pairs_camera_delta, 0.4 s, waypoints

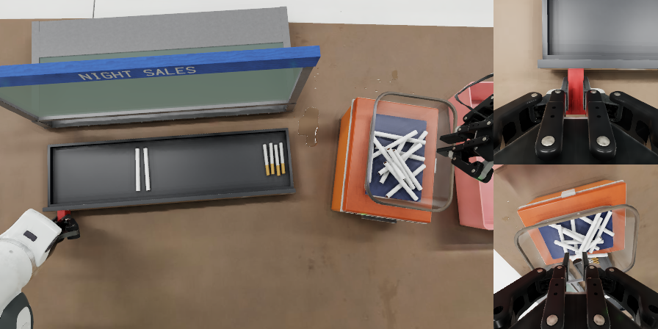R 330 -31 617, -25 10 96, -36 91 -19, 20. L -400 122 816, -5 -19 98, 100 -8 3, 18. Camera 877, 2 -15 -99

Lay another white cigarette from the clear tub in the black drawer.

R: position x=+25 y=-5 z=+9 rotation rx=-4.0 ry=-11.5 rz=+0.0 grip=+1 | L: position x=+0 y=+0 z=+0 grip=-18
